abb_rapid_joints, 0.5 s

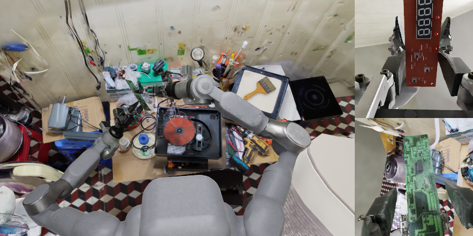R joints 16 56 -39 94 149 -31 36, 557 136 414, 28 81 -51, 29 -58 -76, 60. L joints 25 -39 37 -80 -137 27 68, 516 143 391, 41 -65 64, -29 57 77, 39. Camera 5 19 1322, 43 -3 -90, -5 -100 1
T_ROB_R: MoveAbsJ [16.2,55.6,-39.1,93.5,149.2,-31.2,35.6], vmax, fine, tool0;
T_ROB_R: g_MoveTo 60.0;
T_ROB_L: MoveAbsJ [25.4,-39.1,37.3,-80.1,-137.2,27.1,68.4], vmax, fine, tool0;
T_ROB_L: g_MoveTo 39.4;

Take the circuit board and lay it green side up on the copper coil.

T_ROB_R: MoveAbsJ [17.2,57.2,-42.0,91.9,148.5,-29.8,33.5], vmax, fine, tool0;
T_ROB_R: g_MoveTo 56.8;
T_ROB_L: g_MoveTo 24.6;
